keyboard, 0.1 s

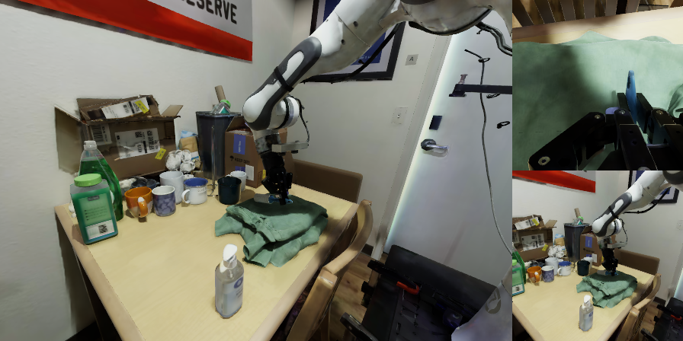R 109 305 593, 32 88 -36, -74 -1 -67, 10. Camera 424, 2 33 94, 100 -5 0

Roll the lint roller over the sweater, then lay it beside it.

> x10
